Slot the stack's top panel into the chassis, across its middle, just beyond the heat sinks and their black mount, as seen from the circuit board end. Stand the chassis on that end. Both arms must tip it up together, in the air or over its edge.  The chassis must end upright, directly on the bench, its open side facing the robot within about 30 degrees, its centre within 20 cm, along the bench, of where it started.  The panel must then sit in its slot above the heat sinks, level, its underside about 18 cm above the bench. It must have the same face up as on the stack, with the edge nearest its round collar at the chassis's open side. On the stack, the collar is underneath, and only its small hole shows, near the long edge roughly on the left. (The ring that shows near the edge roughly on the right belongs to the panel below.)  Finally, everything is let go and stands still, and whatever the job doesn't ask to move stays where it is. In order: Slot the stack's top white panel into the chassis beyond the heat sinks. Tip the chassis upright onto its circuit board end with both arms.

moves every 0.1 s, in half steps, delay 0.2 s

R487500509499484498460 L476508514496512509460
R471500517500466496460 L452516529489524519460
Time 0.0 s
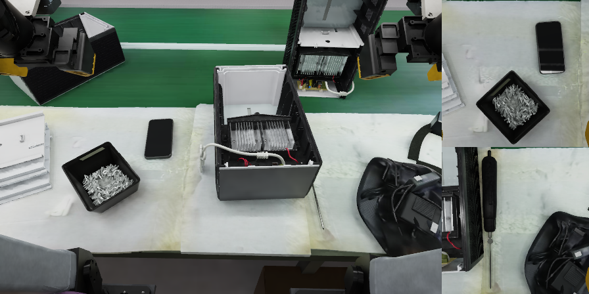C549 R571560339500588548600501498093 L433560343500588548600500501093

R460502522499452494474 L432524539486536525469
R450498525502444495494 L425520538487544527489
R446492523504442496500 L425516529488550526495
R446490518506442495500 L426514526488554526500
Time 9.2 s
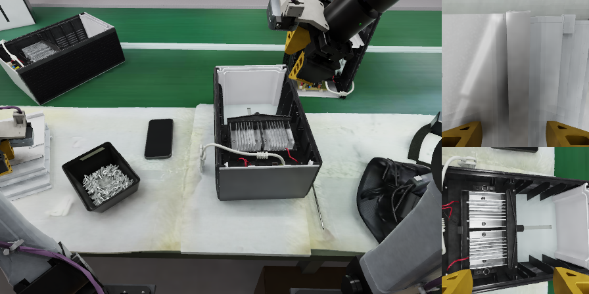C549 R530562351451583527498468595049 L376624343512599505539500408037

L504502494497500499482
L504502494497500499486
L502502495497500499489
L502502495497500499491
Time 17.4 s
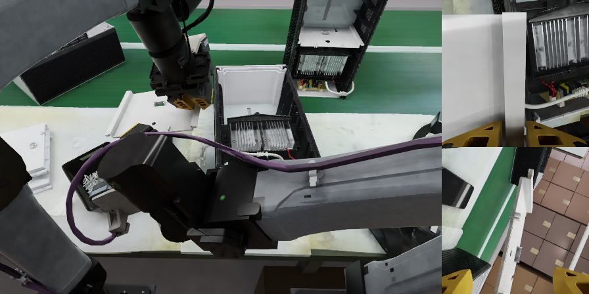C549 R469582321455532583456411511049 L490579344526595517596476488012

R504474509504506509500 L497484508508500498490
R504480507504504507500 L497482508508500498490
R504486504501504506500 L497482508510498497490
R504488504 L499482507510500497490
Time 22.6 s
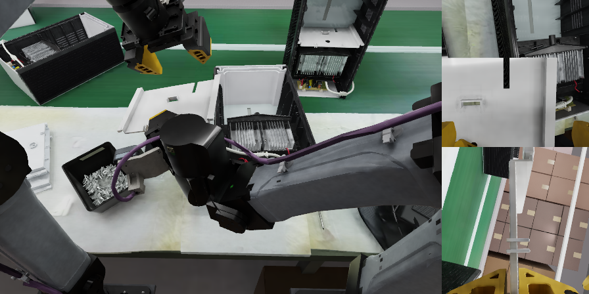C549 R473582339452513587475403501004 L483563352533589531594467492077

R573534481478492484498 L483506556516492474500
R568540479478492484498 L481508547515492477500
R571534480478492487498 L479504542518490473500
R571534477477492485498 L480504537521488471500
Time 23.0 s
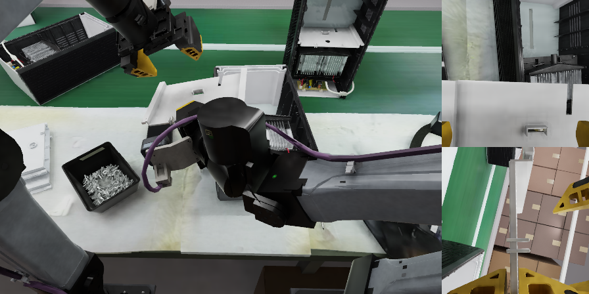C549 R486578339453517587476403506004 L478566358539585535591459498080

R565540478477492485498 L481502530520490472500
R543524492463494489498 L476506528521486471500
R521514507452494493498 L472514525524486468500
R514500520440494497498 L480508519519488475500
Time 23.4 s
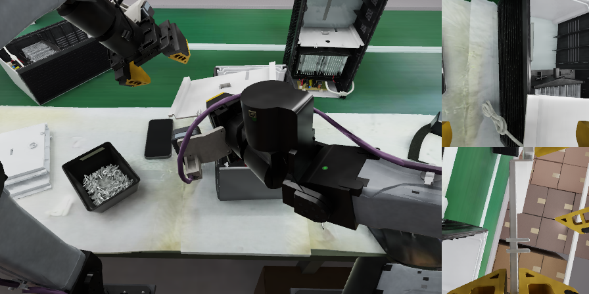C549 R498574339454521586476404511004 L474571361545579541586449502080

R513490521437496503498 L493490521518494482500
R515510512431494501498 L506472526519500488500
R513528504426494499498 L507478519513502491500
R516538501424494500498 L504486512510500493500
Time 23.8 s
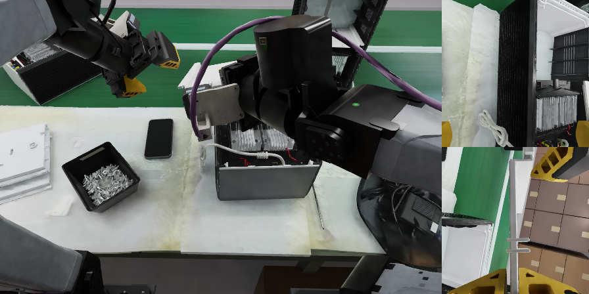C549 R502564345455535582480407529004 L470575362550573547581441505080

R515536499425494502498 L503490510507500496500
R517538498426496504498 L500490509507500496500
R515538495427496506498 L500492509507500496500
R514544493426496508498 L500490509507500496500
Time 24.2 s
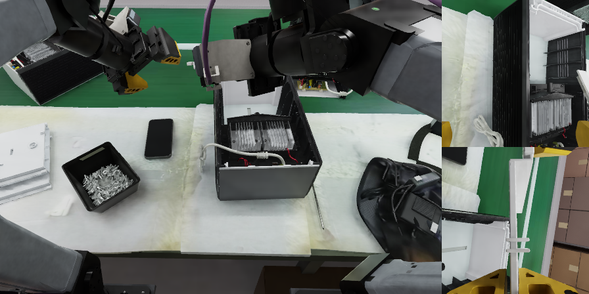C549 R506561352456555571485417554004 L471573363551571549580440504080

R516546492424496509498 L499492507507500496500
R515550490425496511498 L499492507505500497500
R514552488425496511498 L501492506505500497500
R511554481428496512498 L499492507505500497500
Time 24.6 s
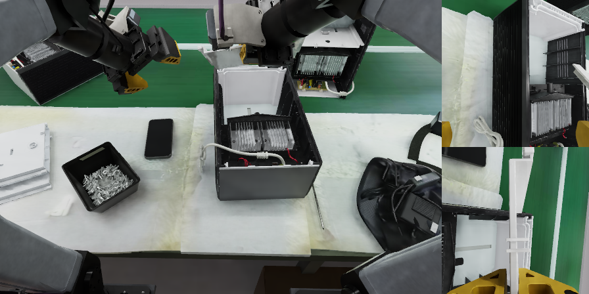C549 R510560358455569556490434574004 L471573363551571549580440504080

R509552478434494511498 L499492507505500497500
R502548468445494510498 L501492506505500497500
R500544464451494509498 L501492506505500497500
R498538465454494507498 L501492506505500497500
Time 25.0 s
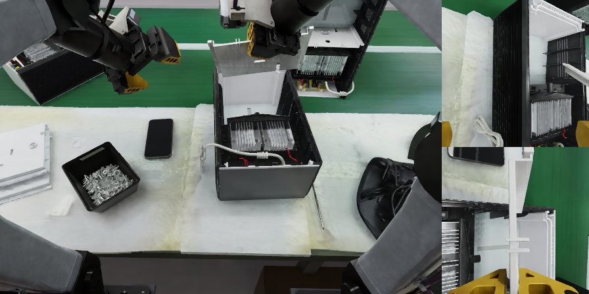C549 R514562363453579540495452588004 L471573363551571549580440504080

R498534474457494508498 L499492507505500497500
R499536476459494507498 L501492506505500497500
R500540473459494507498 L501492506505500497500
R498536470462494508498 L501492506505500497500
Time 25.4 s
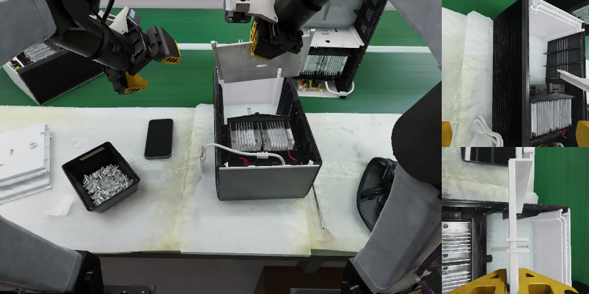C549 R515564364452582532496462593004 L471573363551571549580440504080

R496532470465494506498 L501492506505500497500
R495528469473494505498 L503492505505502497500
R495524469479494502498 L504494503
R493524468481494503498 L503496501
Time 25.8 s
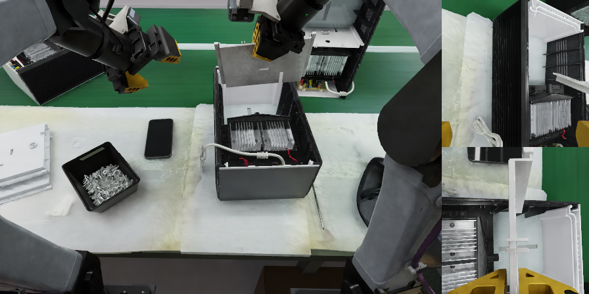C549 R516565365451583526498469595004 L471573363551570550580440503080

R493524468481494503498
R495524467481494503498
R495524467481494503498
R493524468481494503498
R494524470481494503498
R494524470481494503498
R493524468481494503498
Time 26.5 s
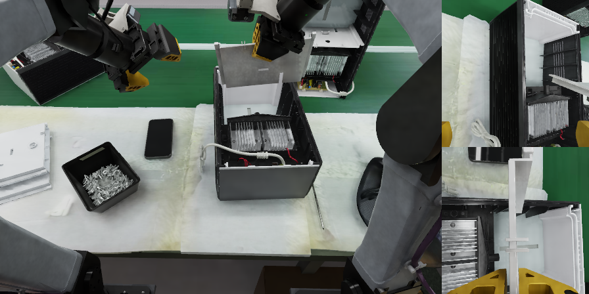C549 R516565365451584526498470595004 L471572364552569550579439502080

R493524468481494503498
R493524468481494503498
R494524470481494503498
R493524468481494503498
R494520470481494503498
R495518471484494504498
R493518472484494504498
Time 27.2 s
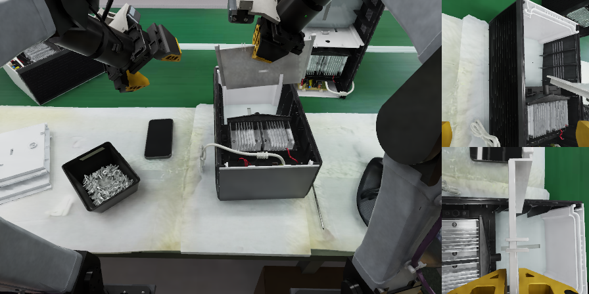C549 R516566365452584525498471596004 L471572364552569550579439502080

R493518472484494504498
R493516472484494504498
R493516472484494504498
R493516472484494504498
R494516474484494504498
R494516474484494504498
R494516479486496503498
R495514482487496502498
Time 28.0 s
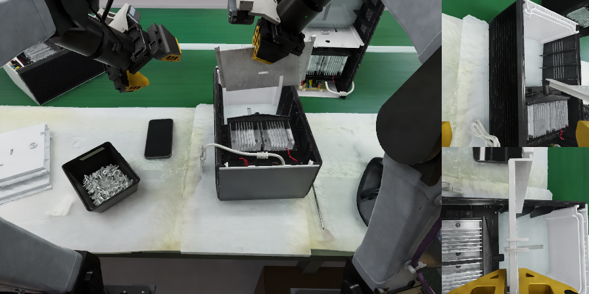C549 R516566364451584523497472596004 L471572364552569550579439502080

R494514483490496503498
R495514485490496503498
R495514485490496503498
R495510485490496503498
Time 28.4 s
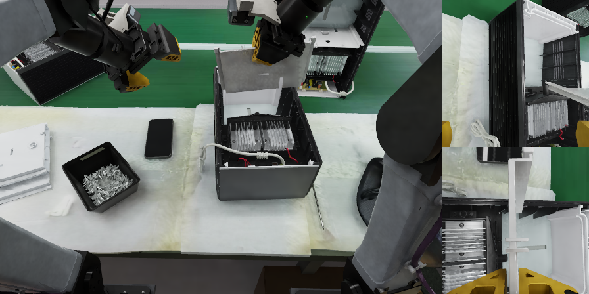C549 R516567363451584522497474596004 L471572364552569550579439502080

R495510485490496503498
R495510485490496503498
R495510485492496502498
R495510485492496502498
R496510488492496502498
R496510488492496502498
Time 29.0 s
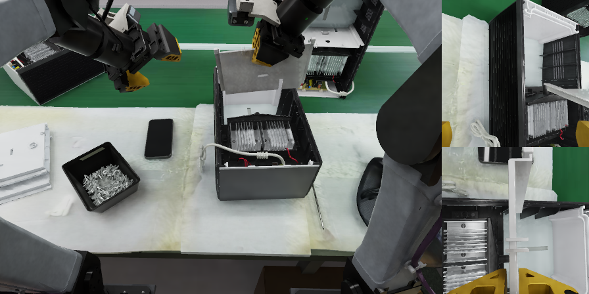C549 R516567363451584521497474597004 L471572364552569550579439502080

R496510488492498502498
R497510490492498502498
R497510490494498501498
R497510490494498501498
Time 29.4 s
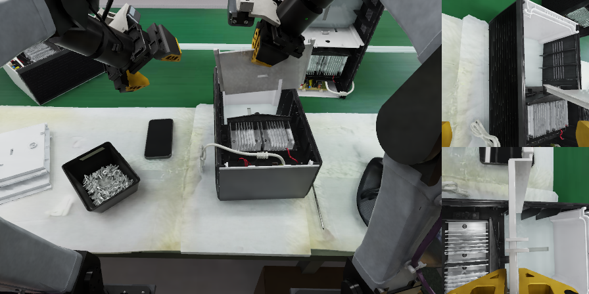C549 R516567362450584520497475597004 L471572364552569550579439501080

R497510490492498502498
R497510490494498501498
R497510490494498501498
R497510490494498501498
R497508490494498501498
R497508490494498501498
R497508490494498501498
R498508492494498501498
R498508492494498501498
R498508492
R498506492
R498508492
R499508494
R499506494
R499506494
R499506494
R497506495
R497506495
R504510498496500496498
R508512503498502492498
R508524507494502492498
R506536513489502492498
R505548513487502491498
R505554515485502492498
R505552515486502494498
R504552516486502494498
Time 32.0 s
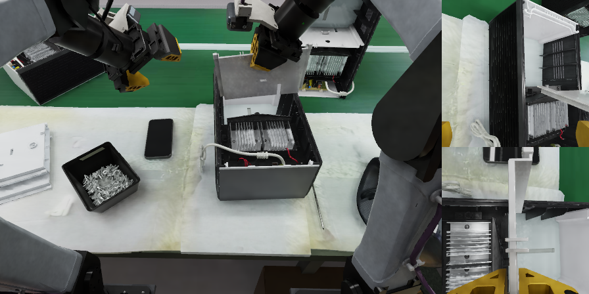C549 R516570363451585517496479598004 L471572364552569550579439501080

R501552515486502494498
R498550514486502494498
R496538511489502496498
R494528510492502497498
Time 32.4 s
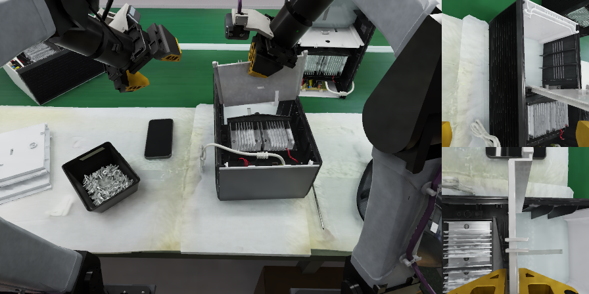C549 R515576365452587512496484599004 L471572364552569550579439501080

R493522508494502501498
R493522508495502503498
R498522510494500505498
R498524510494500510498
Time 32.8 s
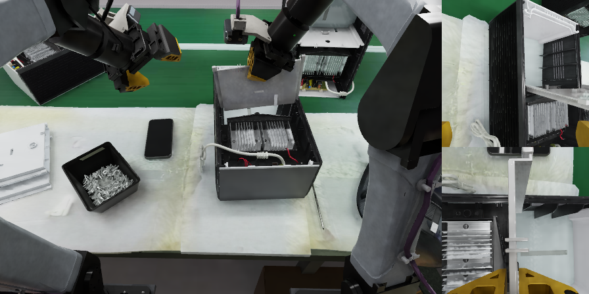C549 R515578365452587511496486599004 L471572364552569550579439501080

R503522510495500512498
R510522511496500515498
R510514511499498516498
R510508511502496517498
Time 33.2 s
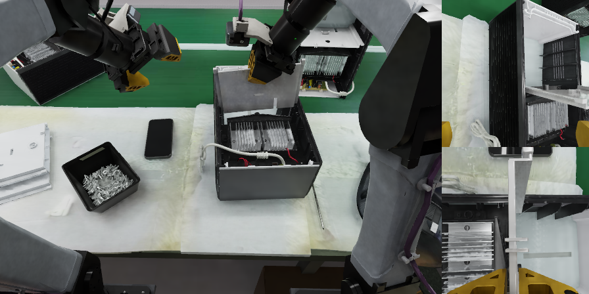C549 R516580365450586508497489599004 L471572364552569550579439501080

R504500509504496512498
R501498506504496507498
R498498505504498504498
R498498505
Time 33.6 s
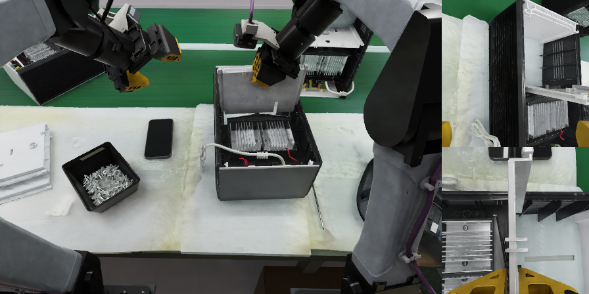C549 R517582366445583507498490599004 L471572364552569550579439501080

R498500505
R499498503
hold
R499496503
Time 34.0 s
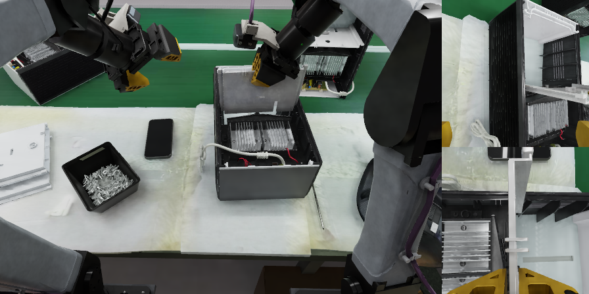C549 R517582367444583508497489599004 L471572364552569550579439501080

R499494503
R499494503
R499494503
R499494503
R499494503
R501496502
hold
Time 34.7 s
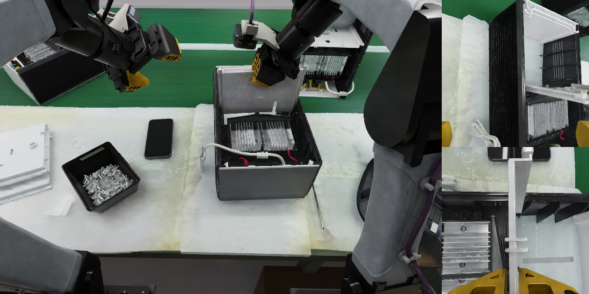C549 R517582367444582508497489599004 L471572364552569550579439501080

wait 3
R501500506
R502500513501498502498
R502506517
R504512521497498504498
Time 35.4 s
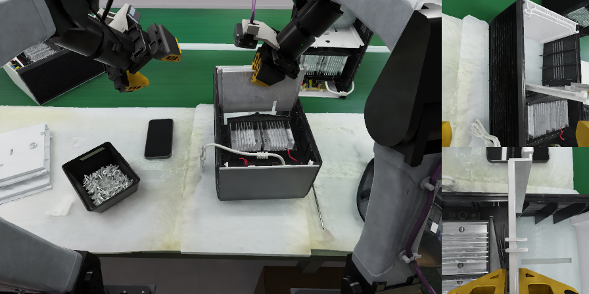C549 R517582367443582508497488599004 L471572364552569550579439501080

R500530522492500502498
R498546523487500500498
R497562521481500498498
R498568523479500499498
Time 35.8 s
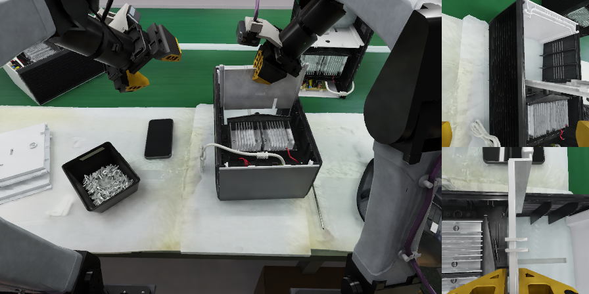C549 R518582369442581508497487599004 L471572364552569550579439501080

R499576521481500498498
R499580516484500499498
R499562512488500499498
R500564509493500499498
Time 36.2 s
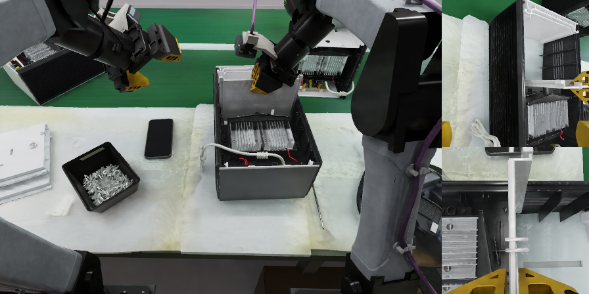C549 R518591371442581501497496600004 L471572364552569550579439501080

R501568506493500499498
R500570504
R499552507
R499544507
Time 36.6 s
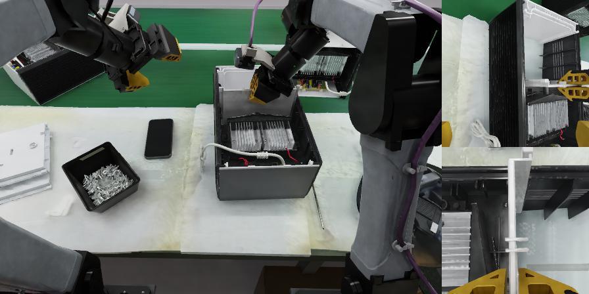C549 R518598371442581499497499600004 L471572364552569550579439501080

R498542505
R501544502
R499540503
R499536503
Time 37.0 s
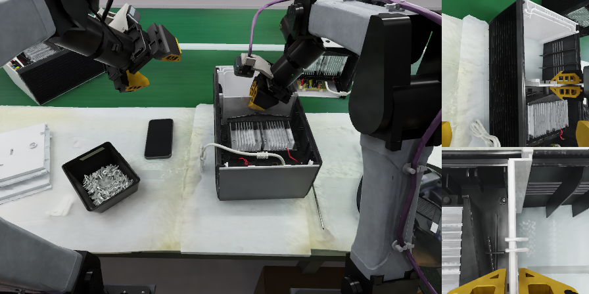C549 R518603371442581499497498600004 L471572364552569550579439501080

R501536502
R500538500
R500534500
R501528502
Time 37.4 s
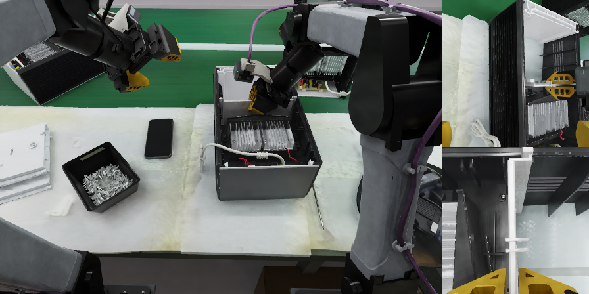C549 R518606371442581500497498600004 L471572364552569550579439501080

R501522502
R500522500
R502522499495500498498
R500522500495500498498
R502522499495500498498
R500522500495500498498
R502522499495500498498
R502522499495500498498
R500522500495500498498
R502522499495500498498
R500522500495500498498
R500522500495500498498
R500522500495500498498
R500522500495500498498
R502522499495500498498
R502522499495500498498
R500522500
R502522499
R502520499
R500520500
R500522500
R502522499
R500522500
R500520500
R502520499
R502522499
R500522500495500498498
R502520499495500498516
R502522499495500498516
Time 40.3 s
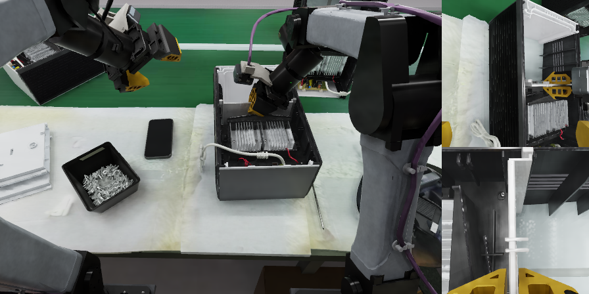C549 R518607371442581500497498600003 L471572364552569550579439501080

R501522497495500498512
R501524488489500496500
R501524488489500496500
R500524487489500496500
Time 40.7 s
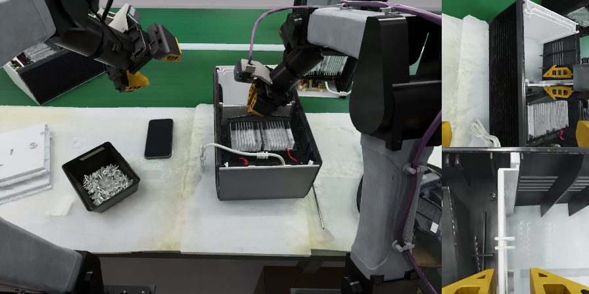C549 R518607373441580502497495600018 L471572364552569550579439501080

R511496486489500496500
R519466484489500496500
R525444483491500496500
R530432489488516495513
R532434488485532492513
R534444492483546488540
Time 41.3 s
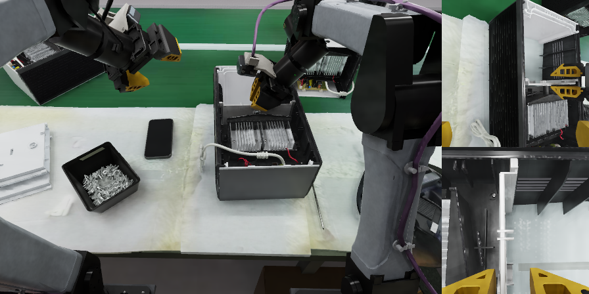C549 R520602374441581503498495600021 L471572364552569550579439501080

R538446495484554486540
R540448500487560484534
R545456504489562483514
R547470510488564481506 L513516512495500512500
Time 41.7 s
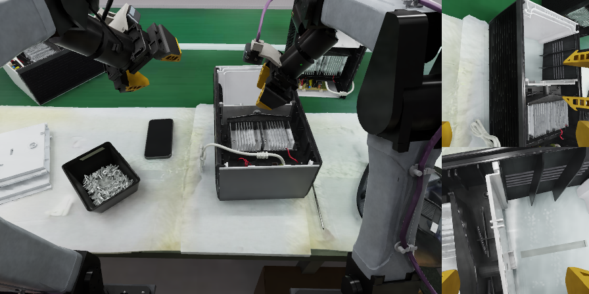C549 R523596374443582508516502599070 L471572364552569550579439501080

R549480513488566481500 L525530523489498523500
R548486516491566482500 L537538533487500531500
R548484516493566481500 L545544536486500534500
R547480519495566482500 L539546532485498537500
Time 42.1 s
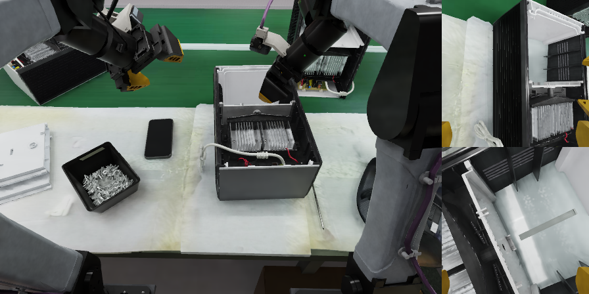C549 R527593375451586516542507591080 L473574365549572550582443502080

R545476522497566481500 L533546530486496539500
R542476521498566483500 L533544530488496538500
R540474522500564482500 L534546528486494539500
R541476524500564482500 L533548526486494539500
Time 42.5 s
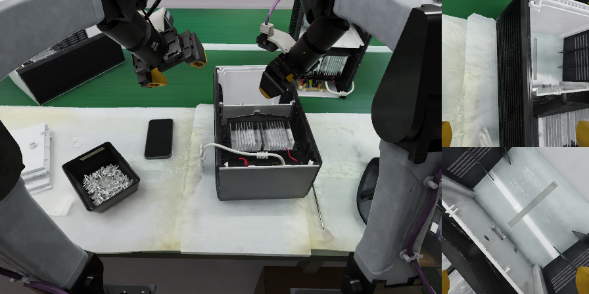C549 R532593377461589522566510575080 L481579370539581545590456501080

R542476526500564482500 L533548526486494539500
R541478524497564481500 L532550524484496539500
R539482520496564479500 L530550523485496541500
R539492516492564479500 L529552521485496541500
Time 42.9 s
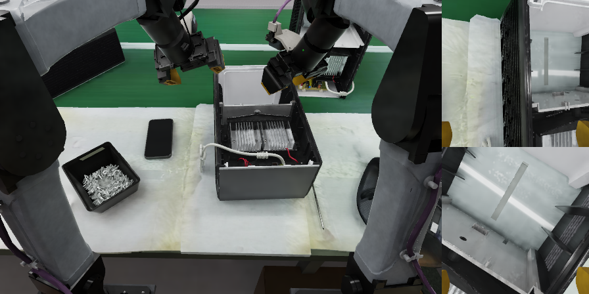C549 R537594379473593526584510553080 L488584375526587541596471501080

R538506510487564479500 L529554517483496542500
R540512509485564479500 L528556515484496544500
R540514509485564479500 L527556513482496545500
R531538509481548480500 L510578506477496534500
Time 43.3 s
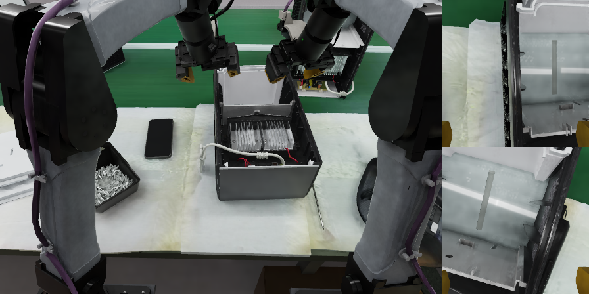C549 R541591383484594531596507528080 L496588381513592538599486500080

R524558508478532482500 L493592499471496523500
R517566503478518484500 L479592488469496518500
R514562502479512486500 L484582490473496513500
R513548500484508486500 L487568497478498509500
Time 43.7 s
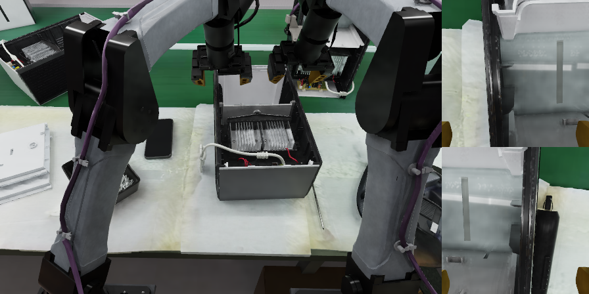C549 R544596386493596526600505508080 L501597384503595532600497500080

R513538503487506487500 L489562496481498507500
R513532503488506486500 L491558496483498506500
R513524498491506487500 L494550492483500506500
R513520495491504487500 L493550490481500507500
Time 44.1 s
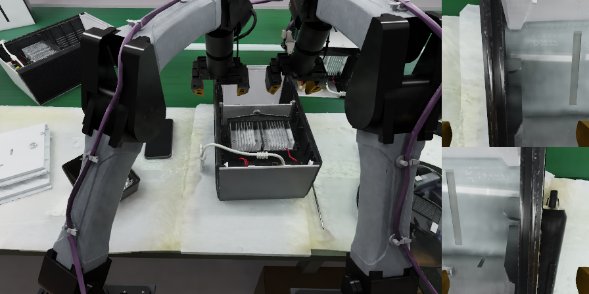C549 R544604387494598519600505506080 L500604385501597525600499501080

R513520495489504488500 L494554492481500507500
R513526495487504487500 L491552491481500507500
R513524495487504487500 L490544489481500507500
R512524492489504488500 L495532489487500506500
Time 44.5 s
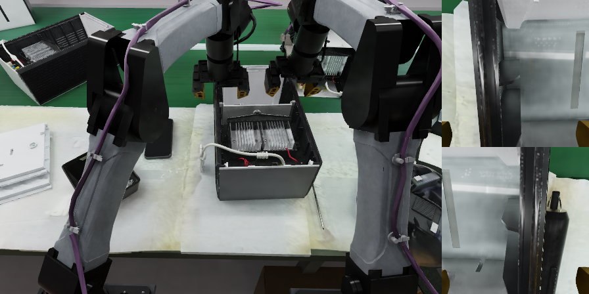C549 R544606387494598517600505506080 L500607386501597523600498501080

R512520492493502490500 L499522489491500504500
R512516492495502489500 L497522486491500504500
R510516493495502489500 L496524484489500505500
R510514493495502489500 L495524485490500507500
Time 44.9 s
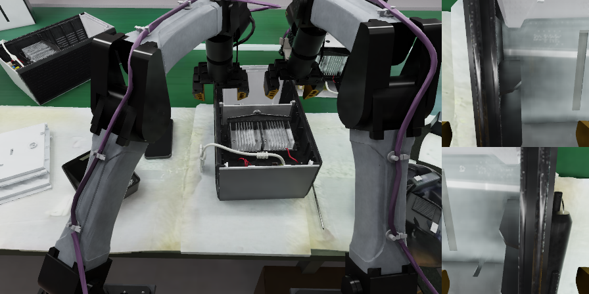C549 R544609387494599514600505505080 L500608386502598522600498502080

R511510495495502489500 L495524485490500507500
R511510495495502489500 L495524485490500507500
R511510495495502489500 L495524485490500507500
R510510497496502488500 L495524485490500507500
R510510497496502488500 L495524485490500507500
R510510497497502490500 L495522485490500507500
R512510496497502490500 L496522488492500506500
R512510496497502490500 L496520491492500506500
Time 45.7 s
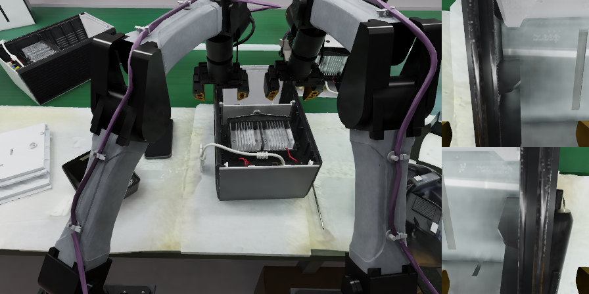C549 R544609387494599514600505505080 L500608386502598521600498502080

R509510496495502489500 L496520493494500505500
R509510496495502489500 L496518493494500505500
R510510497497502490500 L497514495
R512508496497502490500 L497514495
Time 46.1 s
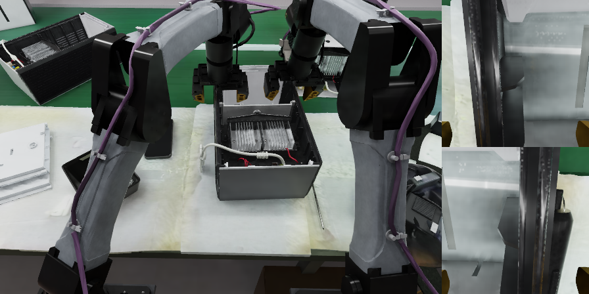C549 R544609387494599514600505505080 L500609385501598520600499502080

R512508496497502490500 L496514497
R510508497497502490500 L496514497
R510508497497502490500 L498514496
R510508497497502490500 L498514496
R510508497497502490500 L498512496
R510508497497502490500 L498512496
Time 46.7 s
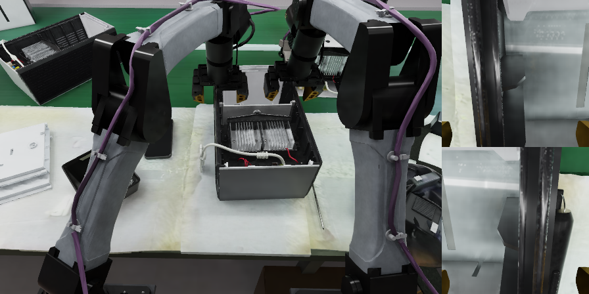C549 R544610387494599513600505505080 L500609385501598519600499502080

R510508497497502490500 L498512496
R507508496496502493500 L498512496
R505506497497502495500 L498512496
R503504496 L497512499
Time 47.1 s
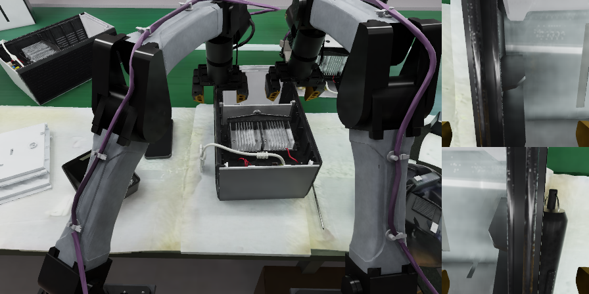C549 R545610387497599513600502505080 L500609385501598519600499502080

R500502496 L497510499
R500502496
R498502496 L499494503
R498502496 L499492503
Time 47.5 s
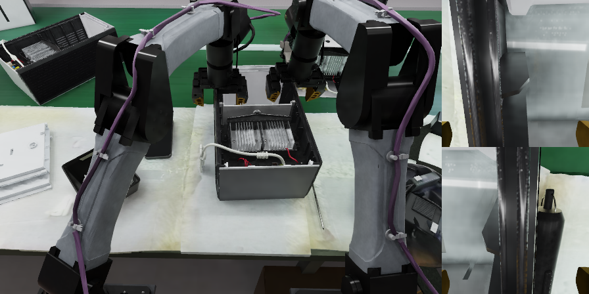C549 R546610387498599513600501505080 L499612385499599517600500502080

R498502496 L499492503
R498502496 L499492503
R498502496 L497492504
R498502496 L497492504
R498502496 L500492504
R498502496 L500492504
R496500497 L499492503
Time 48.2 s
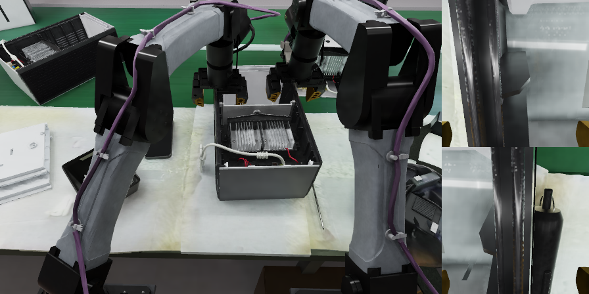C549 R546610387499599513600500504080 L499612384499599516600500502080

R496500497 L500492504
L500492504
L500492504
L500492504
R499498498498500501460 L496492504504500500460
R502498499500500500460 L491492504504500500460
R503498501500500500460 L493492504503500501460
